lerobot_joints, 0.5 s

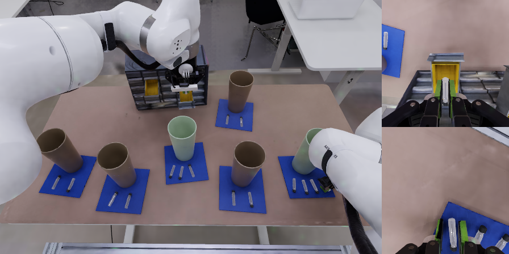R joints -38 -45 49 -172 41 128 129, 279 -420 16, -3 -2 -100, -40 92 -1, 23. L joints -33 22 0 -89 4 115 140, 583 34 160, 10 1 -99, -10 99 0, 8. Camera -2 1 717, 60 2 -80, 0 -100 -2
{"right_j1.pos": -38.4, "right_j2.pos": -45.3, "right_j3.pos": 48.7, "right_j4.pos": -171.9, "right_j5.pos": 41.0, "right_j6.pos": 128.3, "right_j7.pos": 128.6, "right_grip.pos": 28, "left_j1.pos": -33.1, "left_j2.pos": 21.6, "left_j3.pos": -0.2, "left_j4.pos": -88.8, "left_j5.pos": 4.4, "left_j6.pos": 115.2, "left_j7.pos": 140.5, "left_grip.pos": 9}

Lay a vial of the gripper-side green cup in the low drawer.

{"right_j1.pos": -38.9, "right_j2.pos": -45.2, "right_j3.pos": 49.0, "right_j4.pos": -171.6, "right_j5.pos": 40.9, "right_j6.pos": 127.9, "right_j7.pos": 128.5, "right_grip.pos": 0, "left_j1.pos": -33.2, "left_j2.pos": 22.5, "left_j3.pos": -0.1, "left_j4.pos": -92.4, "left_j5.pos": 4.5, "left_j6.pos": 119.6, "left_j7.pos": 140.2, "left_grip.pos": 0}
